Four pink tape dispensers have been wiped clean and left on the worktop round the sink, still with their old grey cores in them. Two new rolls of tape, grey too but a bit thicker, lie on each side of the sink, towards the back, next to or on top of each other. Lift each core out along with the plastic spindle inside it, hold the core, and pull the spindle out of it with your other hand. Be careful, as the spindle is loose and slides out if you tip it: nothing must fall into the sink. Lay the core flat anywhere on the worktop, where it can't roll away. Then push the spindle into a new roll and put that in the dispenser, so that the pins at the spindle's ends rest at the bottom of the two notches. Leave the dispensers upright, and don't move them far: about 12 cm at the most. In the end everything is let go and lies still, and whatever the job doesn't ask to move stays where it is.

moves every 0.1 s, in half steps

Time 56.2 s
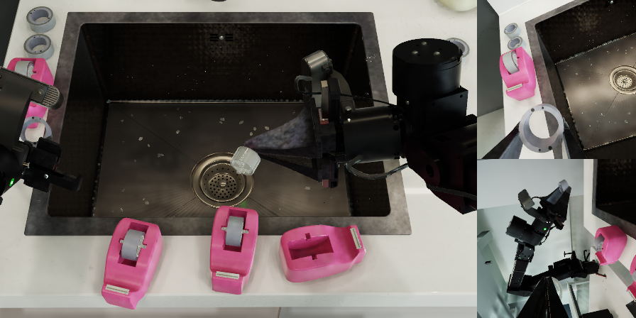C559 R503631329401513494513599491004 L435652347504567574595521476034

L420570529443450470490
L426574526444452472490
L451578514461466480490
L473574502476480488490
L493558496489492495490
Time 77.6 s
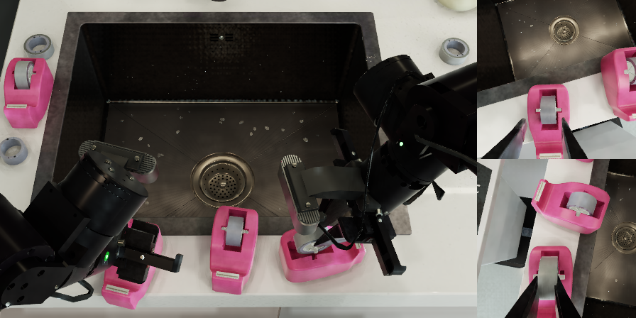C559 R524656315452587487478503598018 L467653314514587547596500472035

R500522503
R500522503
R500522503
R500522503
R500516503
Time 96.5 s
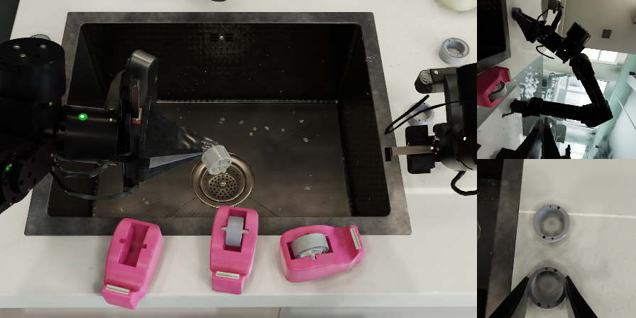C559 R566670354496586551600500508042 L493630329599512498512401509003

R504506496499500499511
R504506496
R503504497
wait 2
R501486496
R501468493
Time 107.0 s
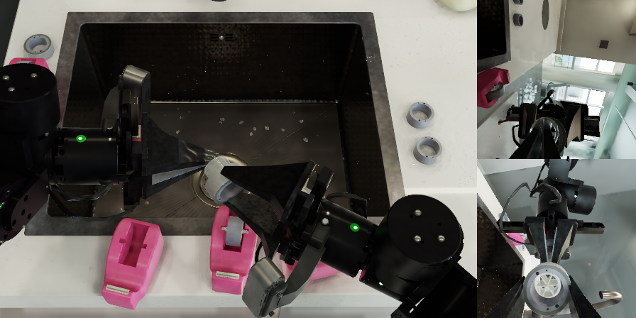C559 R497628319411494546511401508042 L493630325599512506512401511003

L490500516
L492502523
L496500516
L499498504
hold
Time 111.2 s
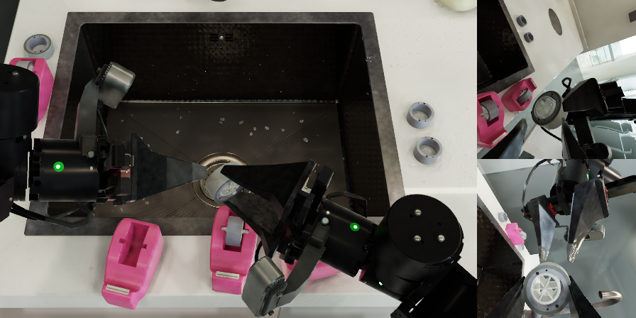C559 R497628319411494546511401508042 L489626319593533518537417457035

L501502487584500545500
L501500490586500543500
L500502492586500543500
L501504493584500545500
L513506504572500538500
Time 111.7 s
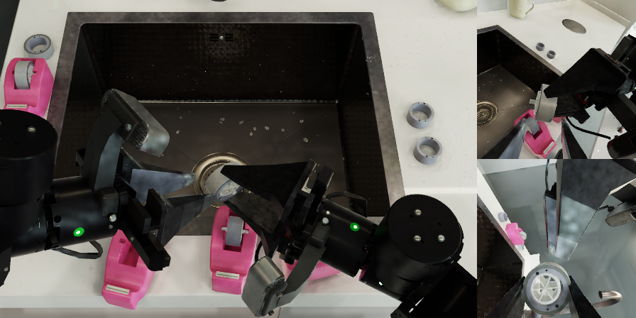C559 R497628319411494546511401508042 L491626315581542542554475420035

L524510515562500531500
L525512521537498519500
L520510522517498508500
L512504517
L504502507
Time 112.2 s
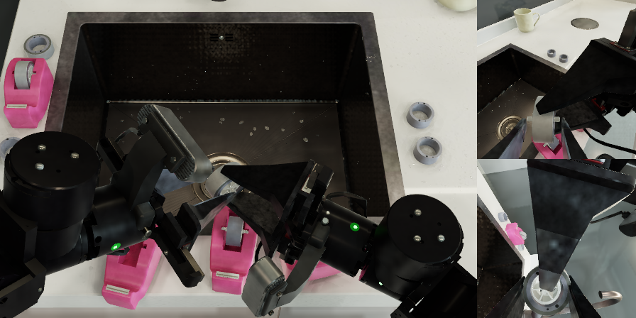C559 R497628319411494546511401508042 L495628318576541550556498417035

L503498503
hold
L501498501501500501473
L500500503500500500473
L500500503500500500484
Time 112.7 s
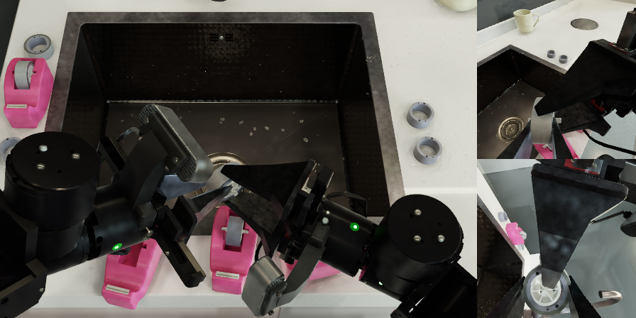C559 R497628319411494546511401508042 L495628318576541550556499417018

L501500501500500500491
L500500500500500500491
L500500500500500500491
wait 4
R500500500500500500515
R500500500500500500515
R500500500500500500511
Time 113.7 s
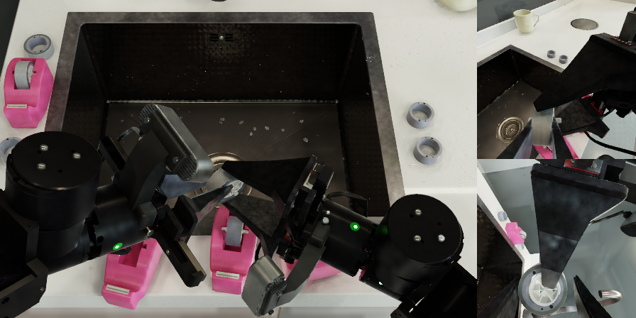C559 R497628319412494546511401508055 L496628318576541550556499417018

hold
hold
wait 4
R508502494 L488494492
R517502491 L477488486
R529504484 L461498482495488509490
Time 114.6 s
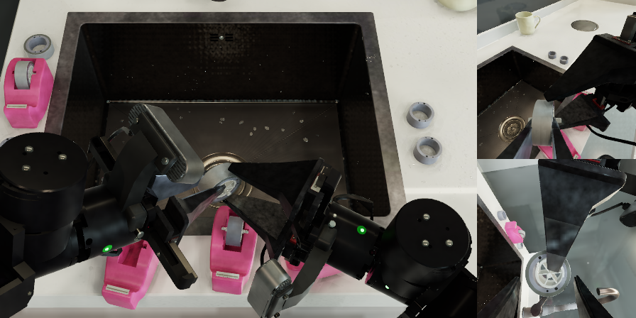C559 R500628318412493547512401507055 L493626316576540551556499417018

R539508479 L453518483486478517490
R534514482499498499495 L445540491474460527490
R525520488497498497495 L442550497470450532490
R511516494 L436560500463444533490
R503508497 L434564500460440531490
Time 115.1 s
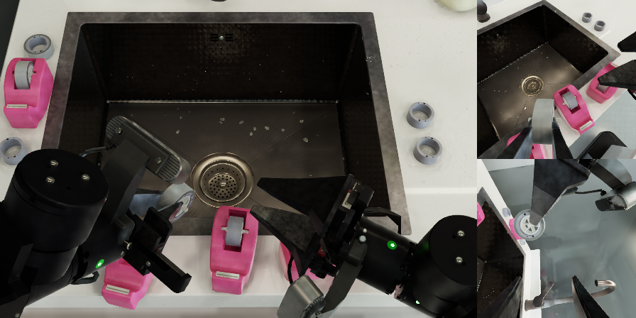C559 R506630315412493547511401507051 L481635315546565560579500439018

R500506497 L435562499457440525490
R500504497 L438562496457442522490
R499504499 L445562494459450516490
R499504499 L450562494466456512490
R499504499 L467552496482472507490
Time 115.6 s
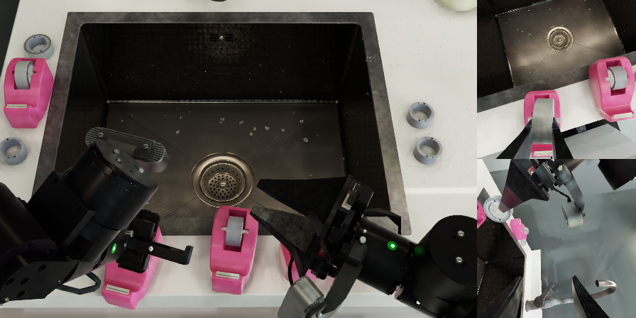C559 R506630315412494546511401508051 L470648314515586549596499472018

L483542498493486504490
L490526499499494501490
L494510500
L496502502
L494502500
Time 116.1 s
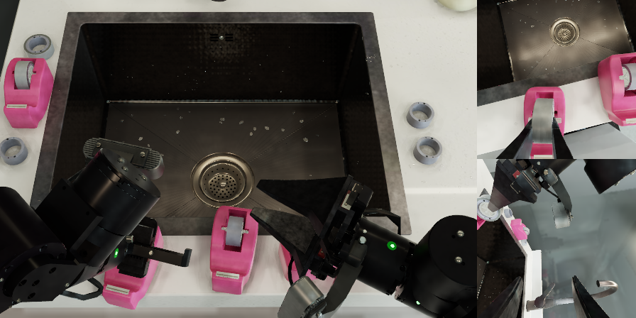C559 R506631315412494546511401508051 L469652314512587547597499475018

L494502500
L494502500
L496502499
L496502499
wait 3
L499506499
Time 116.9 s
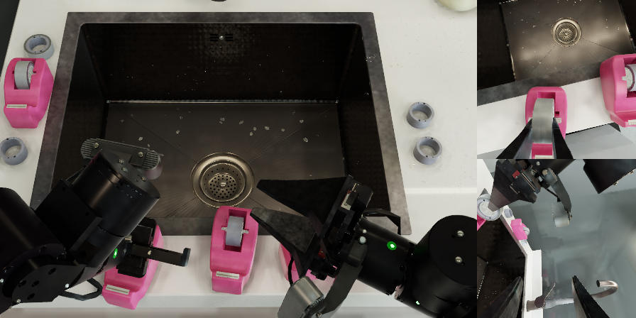C559 R506631315412494546511401508051 L469653314512587548597500476018

L500510500
L501514501
L503516503
L503520503
L503520503
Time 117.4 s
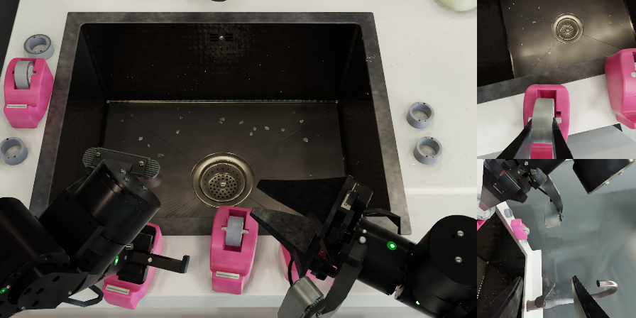C559 R506631315412494546511401508051 L468657314511587547597500476018

L504518504
L503520503
L503520503
L503520503
L501514501
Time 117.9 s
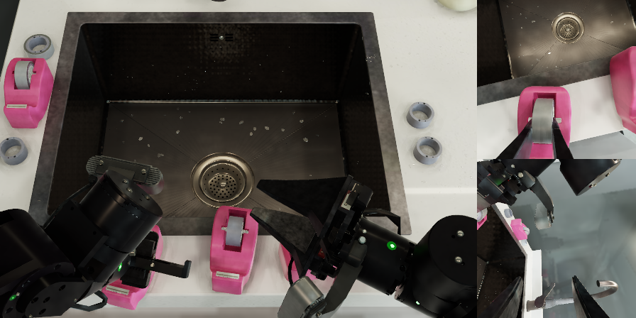C559 R506631315412494546511401508051 L468661314511587548597500477018

L503508500
L503502500
L503502500
L503502500
L503502500
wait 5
L501502499499500501515
L501502499499500501515
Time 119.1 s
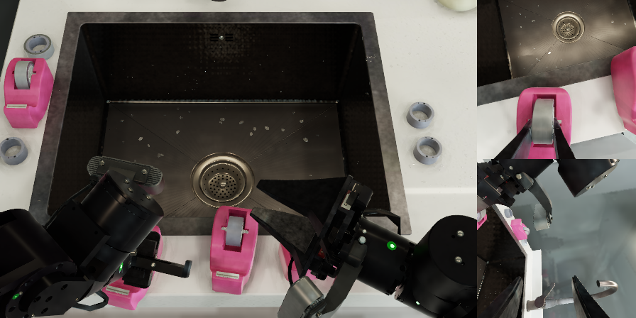C559 R506631315412494546511401508051 L469661314512587548597500477025

L501502499499500501512
L496502499
L493502499
L493502499
L494502500
L494502500
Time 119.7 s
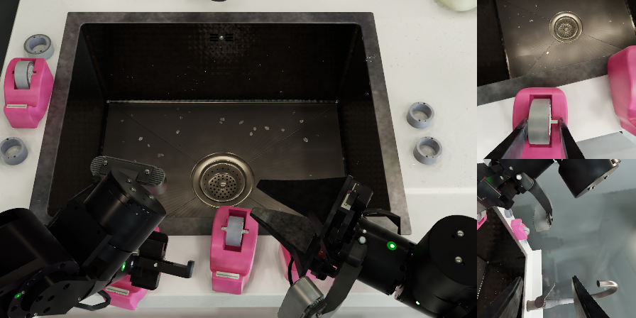C559 R506631315412494546511401508051 L469661314512587548597500476032

L496502499
R499502501494504503483 L496486499
R499502501489510506483 L497470500
R499504507476524513490 L496452510514508505500
R499506510469534518500 L495440523530518512500
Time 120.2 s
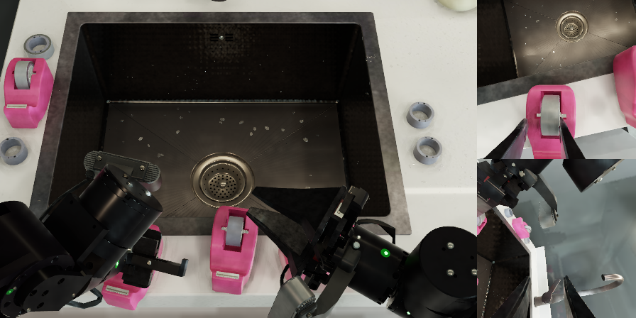C559 R505631315415495553516403516035 L466657314507586550597506475032

R500512514458546524500 L487442534544530523500
R500514517453552527500 L485446541554538530500
R503516520448556528500 L484450546560542533518
R505512518447556529500 L486448547562544534518
R506514517447558529500 L486444547562544534511
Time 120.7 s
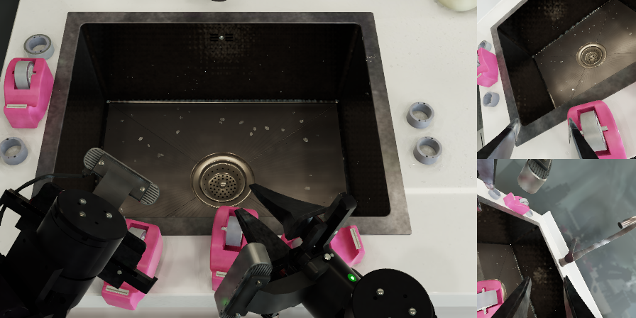C559 R503635317442507581544419538035 L460649322506564577580543458049

R505516515447556529500 L487442548563544533500
R505520513447556529500 L488440547564544534500
R504522510447556529500 L492436543564546534500
R504524507447556529500 L494432541564548534500
R507526507447556529500 L494430541567548534500
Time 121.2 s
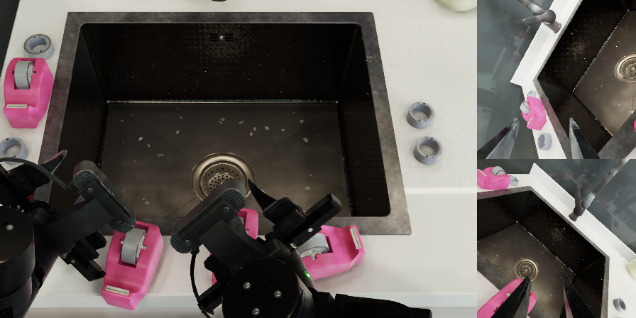C559 R501638319475534591576449540035 L453643331519532593549579463050

R510526504447556527500 L495430537567548534500
R510526501447558527500 L496426533569550535500
R510526501447558527500 L499428527563546533500
R508528500447556527500 L503434520560542530500
R508528497448554525500 L506444511549532522500
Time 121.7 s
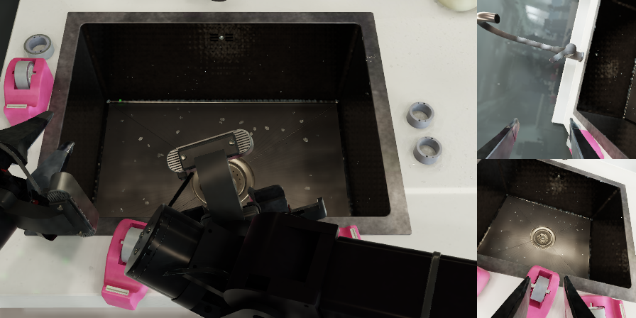C559 R500643321500567574597481517035 L449635339543504590519597486050

R506528497448554525500 L506450503539526515500
R506528497454548522500 L507460498526516508500
R506526494459542519500 L510466496518510504500
R507530496475526512500 L510470496513506501500
R506536494487514505500 L508472497513506501500
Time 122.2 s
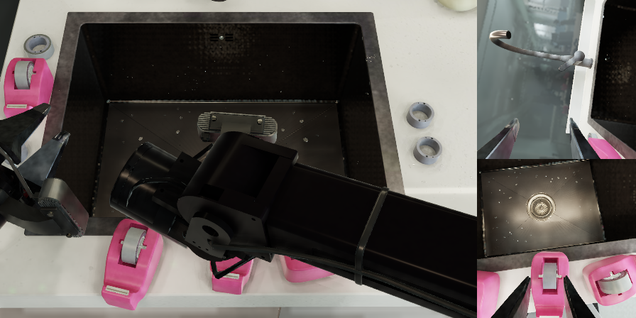C559 R500650320507587549599498488035 L449633339549498587514599494050

R504522498 L508474497510506501500
R503508500 L508474497510506501500
R503498503 L506480497508504500500
R504498501 L503490497
R504496501 L501494499
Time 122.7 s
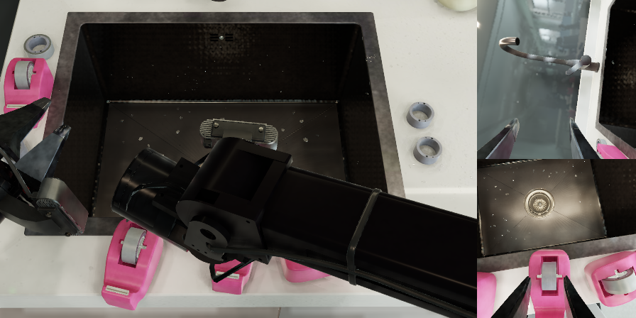C559 R500653320508587548599499487035 L450630339551494586514599499050

R504496501
R504498501
R504498501
R504496501
R504498501
hold
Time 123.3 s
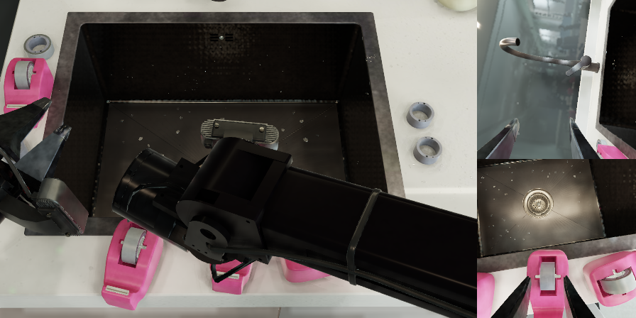C559 R500653320509587548599498486035 L450630339551494586514599499050

hold
hold
hold
R494508497
R491518495
R490530493
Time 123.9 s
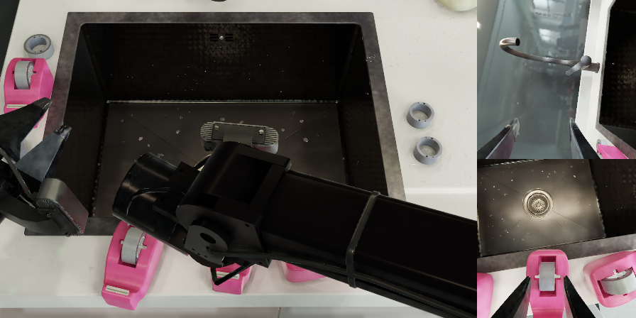C559 R500654320509587549599498487035 L450630339551494586514599499050

R490538496
R493534499
R494528500
R494516500
R494508500
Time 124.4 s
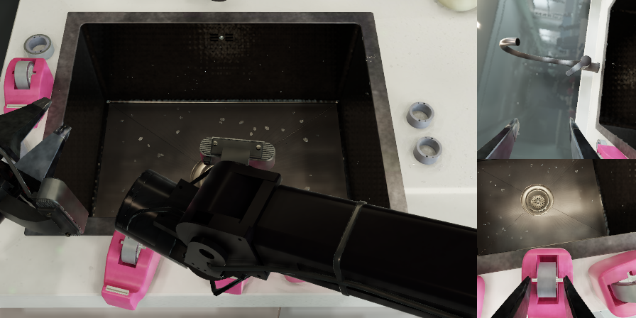C559 R500659319509587549599498487035 L450630339551494586514599499050

R494504500
R496506499
R496504499
R497502500
hold
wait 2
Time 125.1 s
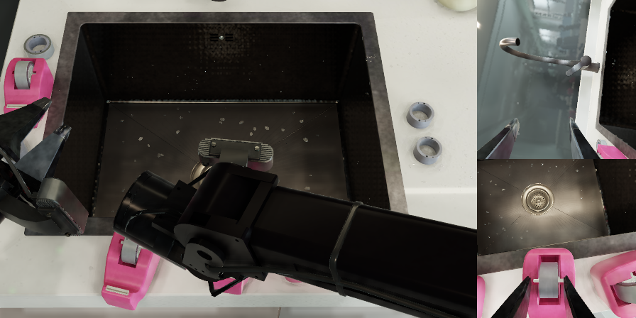C559 R499660319509587549599498487035 L450630339551494586514599499050

R500500500500502500473
R500500500500502500473
R500500500500500500485
R500500500500500500491
R500500500500500500491
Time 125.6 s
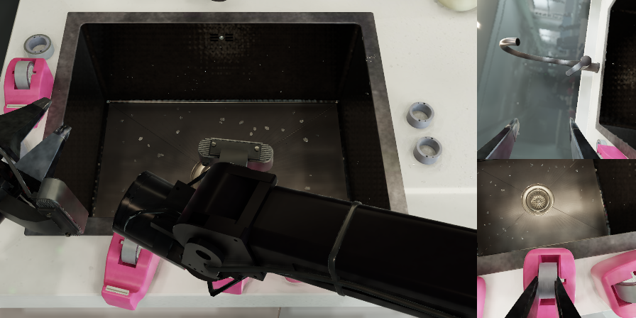C559 R499660319509587549599498486018 L450630339551494586514599499050

R500500500500500500491
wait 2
R500488500
R500476500
R501456499504494498490 L513500493500504500500
R501440499507486498490 L525500485500508500500
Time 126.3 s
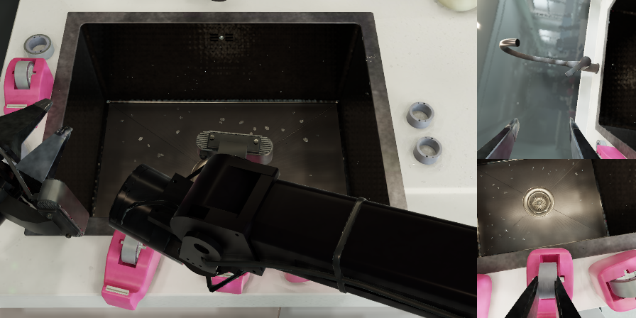C559 R499655319508586550599498487018 L451630338553494585514599499050

R504434498518464498490 L547500471500516500500
R506438500528446499490 L563502463499522501500
R501444501537432502490 L584502450499530501500
R494446503540426508490 L598504441499536501500
R492444503541424515490 L603504435499540501500
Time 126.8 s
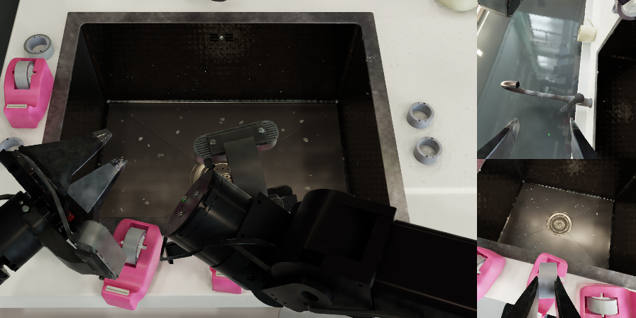C559 R501643319480573565595499531018 L470629327571493570513599496050

R487442502539422520490 L603504435499538501500
R484442499535422528490 L591502443499534501500
R482440496532422530490 L577500454501528501500
R483444492528428529490 L554496469503518500500
R484448490526436525490 L541494478503514500500
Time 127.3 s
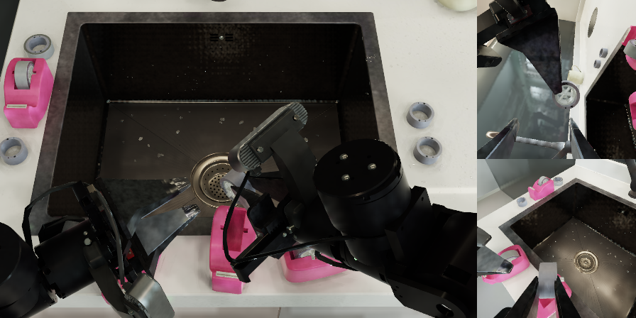C559 R502633320434551556566503575018 L488631315586495550511599491050

R486460489522450518490 L520492491503506500500
R487468488519462512490 L507494498
R490480490512476508490 L501496501
R491486492506486506490 L501496501
R493490493504492504490 L501496501
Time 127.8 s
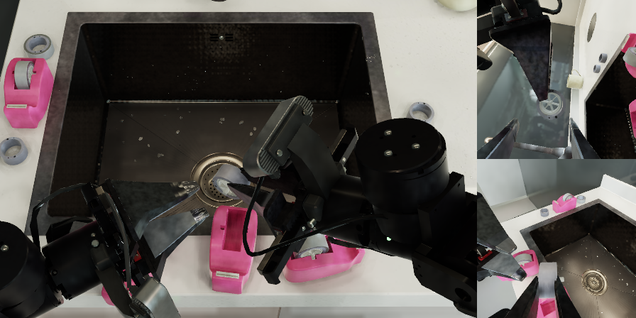C559 R501629319422543546551500586018 L490630314587495549511599491050

R494492494502494504490 L501496501
R494492494502494504490
R494490494502494504490
R494492497
R497494500
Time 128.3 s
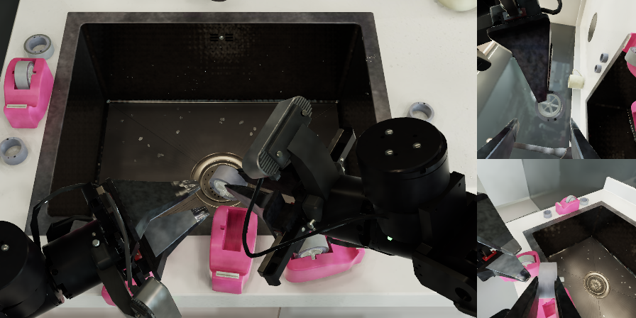C559 R500629318421542544549501587018 L490630314587494549511599492050

R500496500
hold
hold
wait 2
L507502510
L515504519
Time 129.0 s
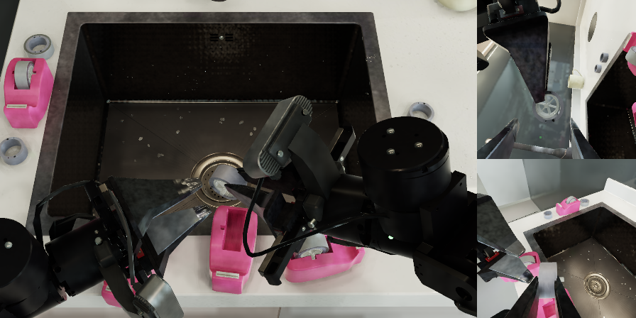C559 R500628318420541544549501587018 L491630315587495549511599492050

L526502525
L533498526
L532498522
L526498516
L513498507
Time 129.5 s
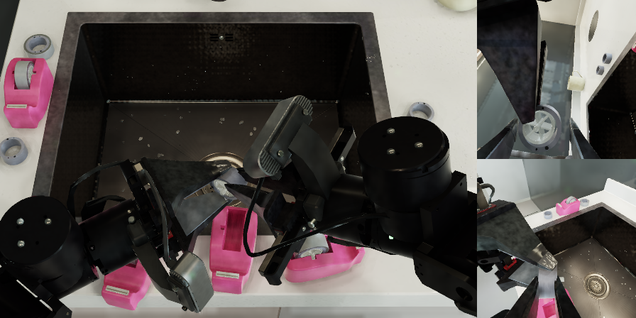C559 R500628318420541544549501587018 L498631320587495549511599492050

L503498503
L499500501500500500474
L500500500500500500474
L500500500500500500484
L500500500500500500491
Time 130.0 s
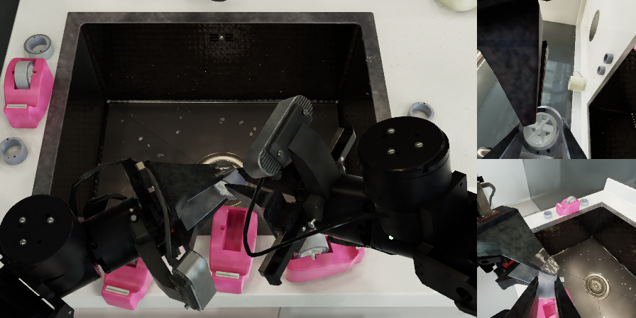C559 R500628318420541544549501587018 L498630321587494549511599492034

L500500500500500500491
L500500500500500500491
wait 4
R500500500500500500514
R499500499500500500513
R499500499500500500510
hold
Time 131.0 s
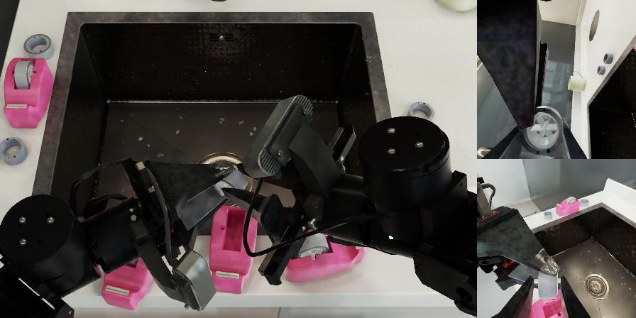C559 R500628318420541544549500587030 L498630321587494549511599492034

hold
hold
R514494494
R525488488
R528494488473500508500
R522506494445498517500
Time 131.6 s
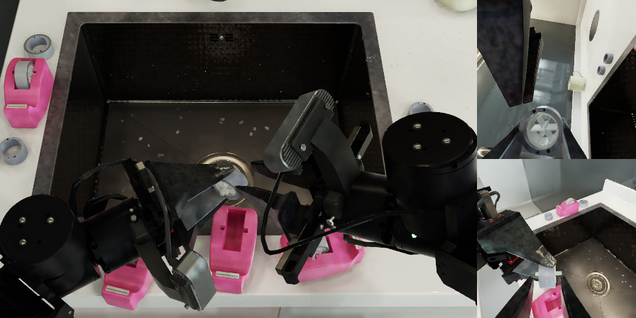C559 R504625317419541542549509587030 L498630321587494549511599492034

R514514500423498526500
R504516501413496530500
R500516503409496532500
R497514503409496532500
R497512503410496533500
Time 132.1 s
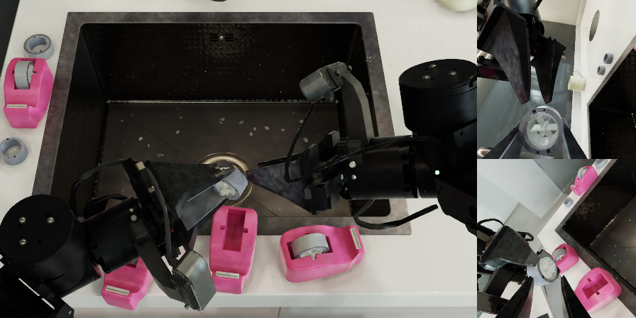C559 R505629320409539516540570560030 L498630321587494549511599492034

R499508504409496535500
R499504507412498535489
R499506507412496535489
R500506506423496529493
R500502506434496526500
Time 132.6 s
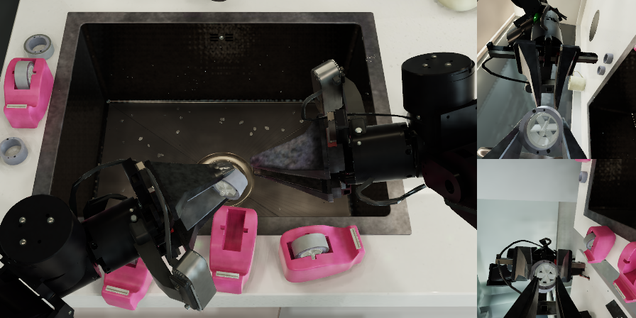C559 R505631323402518497518598503020 L498630321587494549511599492034

R500498500461498515500
R500498497483498506500
R501498496493498502500
R501502496
R501502496
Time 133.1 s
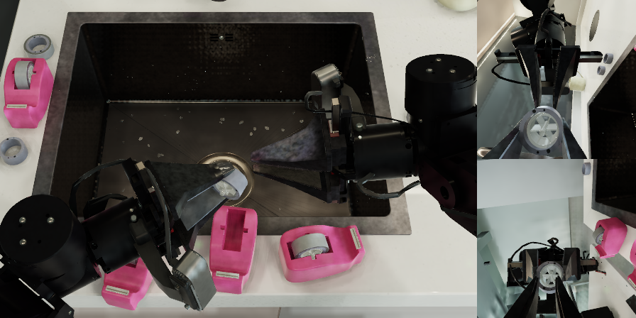C559 R505630324401513496513599492020 L498630321587494549511599492034

R501502496
hold
hold
hold
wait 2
R493502499
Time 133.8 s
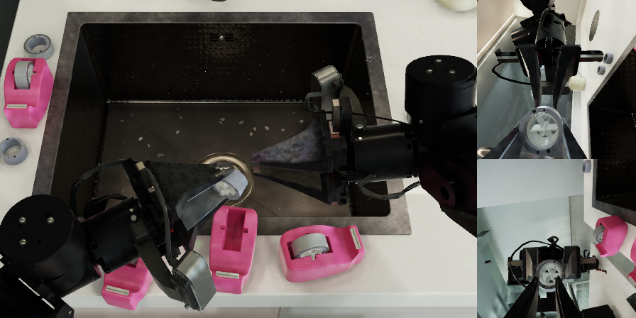C559 R505630323401513495513599491020 L498630321587494549511599492034

R486502500
R480502500
R480504503
R480502503
R480504503
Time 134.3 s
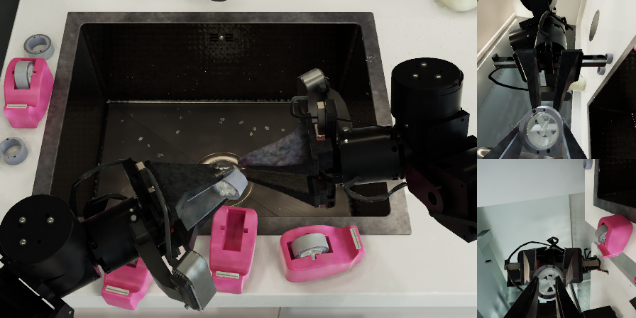C559 R501631322401512493513599490020 L498630321587494549511599492034

R480504503
R480504503
R487502505
R493500504
R497500506
